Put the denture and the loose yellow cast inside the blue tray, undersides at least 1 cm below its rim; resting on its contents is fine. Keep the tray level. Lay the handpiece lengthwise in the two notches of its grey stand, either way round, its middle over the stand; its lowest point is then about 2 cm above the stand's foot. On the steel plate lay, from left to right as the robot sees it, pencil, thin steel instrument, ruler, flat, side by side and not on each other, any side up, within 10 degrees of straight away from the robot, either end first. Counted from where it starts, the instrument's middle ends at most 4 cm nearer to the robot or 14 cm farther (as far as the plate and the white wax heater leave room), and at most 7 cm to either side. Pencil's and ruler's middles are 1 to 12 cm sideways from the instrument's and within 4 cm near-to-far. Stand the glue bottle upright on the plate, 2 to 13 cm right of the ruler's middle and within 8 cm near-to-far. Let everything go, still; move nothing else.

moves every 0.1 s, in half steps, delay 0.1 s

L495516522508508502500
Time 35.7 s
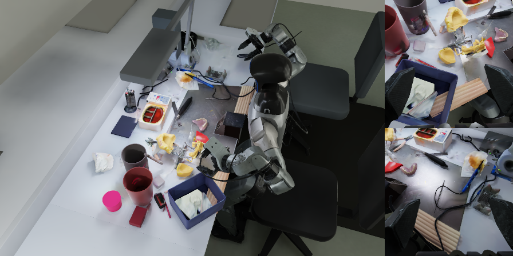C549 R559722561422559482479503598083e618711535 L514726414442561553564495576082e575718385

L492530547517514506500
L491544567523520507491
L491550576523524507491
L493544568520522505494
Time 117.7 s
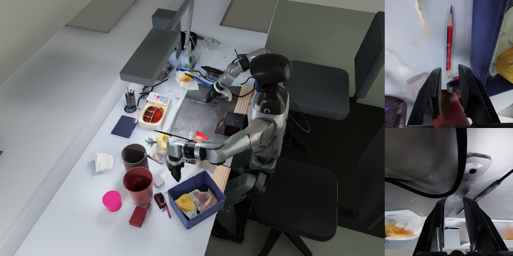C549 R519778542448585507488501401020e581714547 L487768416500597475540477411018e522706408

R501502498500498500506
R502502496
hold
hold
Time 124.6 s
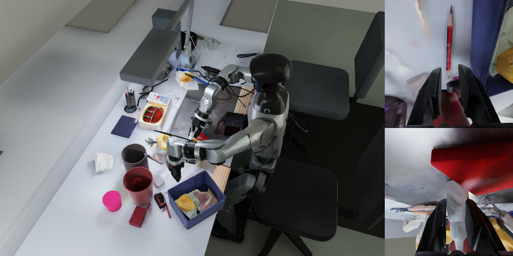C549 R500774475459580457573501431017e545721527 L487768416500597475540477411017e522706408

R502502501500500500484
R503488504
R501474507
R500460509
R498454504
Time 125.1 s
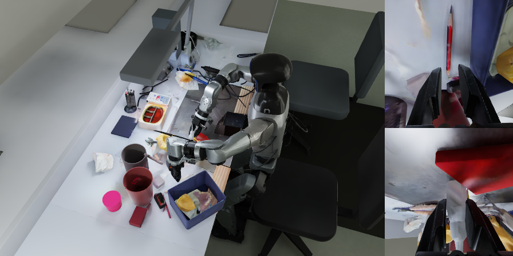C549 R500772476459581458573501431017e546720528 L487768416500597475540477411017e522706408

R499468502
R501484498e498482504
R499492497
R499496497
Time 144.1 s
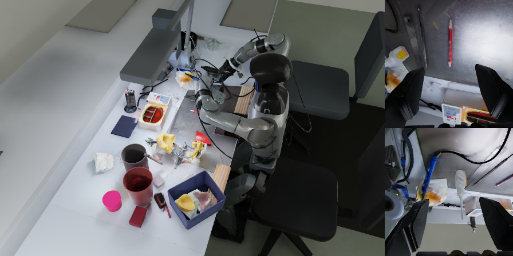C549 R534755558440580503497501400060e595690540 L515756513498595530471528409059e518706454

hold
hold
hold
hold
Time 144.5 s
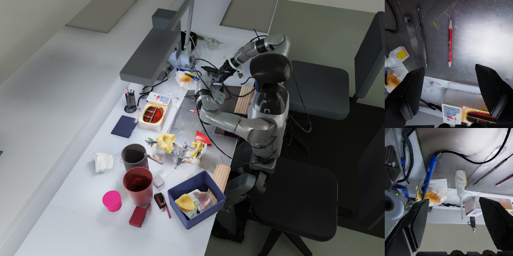C549 R534755558440580503497501400060e595690540 L515756513498595530471528409059e518706454

done
